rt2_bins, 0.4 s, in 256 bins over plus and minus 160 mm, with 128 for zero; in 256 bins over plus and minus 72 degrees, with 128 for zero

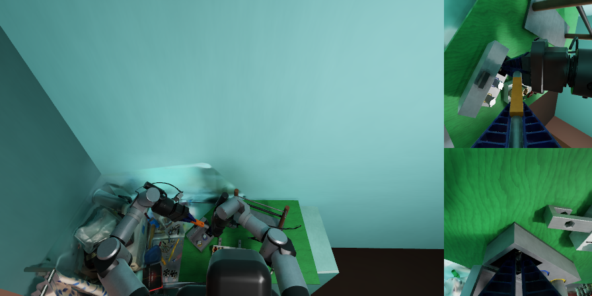R 433 95 94, -3 31 -95, -99 -11 0, 9. L 436 176 230, 0 -70 -71, 0 -71 70, 14. Camera -65 0 1267, 71 3 -71, 2 -100 -2

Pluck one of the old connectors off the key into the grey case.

0 128 126 139 128 128 128 201 128 128 128 128 128 128 255
